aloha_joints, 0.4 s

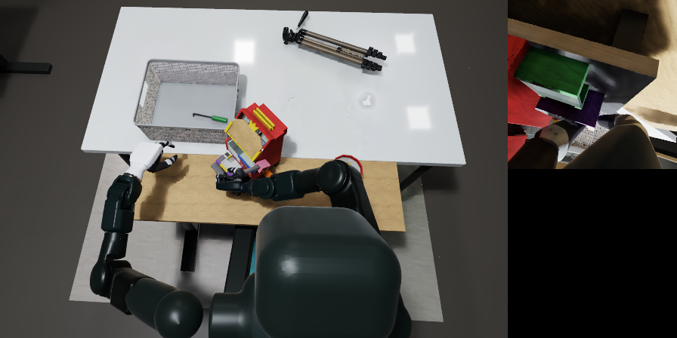R joints -89 -5 118 16 -102 3 9, 460 173 69, 70 37 -61, -64 70 -31, 8, tips -32 67 212, -23 95 205, -28 67 143, -46 80 131, -69 90 130. L joints -19 48 -2 6 27 -10 -17, 501 347 141, 52 -60 -61, 85 27 45, 22, tips 8 71 218, 2 115 214, 16 73 152, 34 84 140, 58 94 142. Camera 22 49 1137, 39 3 -92, 3 -100 -1
[-0.333, 0.836, -0.031, 0.103, 0.476, -0.181, -0.295, 0.23, 0.008, 0.071, 0.218, 0.002, 0.115, 0.214, 0.016, 0.073, 0.152, 0.034, 0.084, 0.140, 0.058, 0.094, 0.142, -1.551, -0.086, 2.060, 0.281, -1.787, 0.047, 0.155, 0.09, -0.032, 0.067, 0.212, -0.023, 0.095, 0.205, -0.028, 0.067, 0.143, -0.046, 0.080, 0.131, -0.069, 0.090, 0.130]

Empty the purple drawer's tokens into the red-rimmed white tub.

[-0.333, 0.836, -0.031, 0.103, 0.476, -0.181, -0.295, 0.20, 0.008, 0.071, 0.218, 0.002, 0.115, 0.214, 0.016, 0.073, 0.152, 0.034, 0.084, 0.140, 0.058, 0.094, 0.142, -1.553, -0.088, 2.062, 0.284, -1.784, 0.041, 0.156, 0.00, -0.032, 0.067, 0.212, -0.023, 0.095, 0.205, -0.028, 0.067, 0.143, -0.046, 0.080, 0.131, -0.069, 0.090, 0.130]
